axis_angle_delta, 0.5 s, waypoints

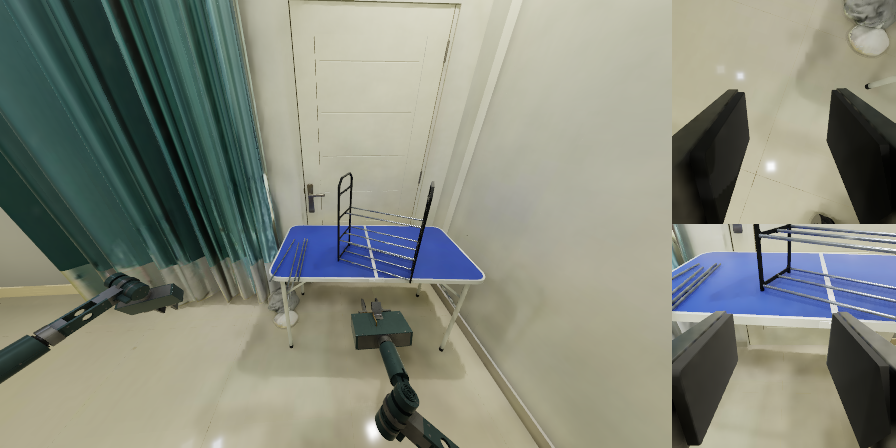R 534 -112 190, 96 8 -26, 8 -100 -1, 40. L 600 670 79, 39 17 -90, 39 -92 0, 34. Base. Camera 99 -1 730, 88 0 -47, 0 -100 0

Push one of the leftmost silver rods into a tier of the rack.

right position: 0.0 0.0 0.0; gripper: 4.0
left position: 0.0 0.0 0.0; rotation: -0.15 -0.84 -0.53 0.1; gripper: 3.2
base: 2.4 0.7 -2.2
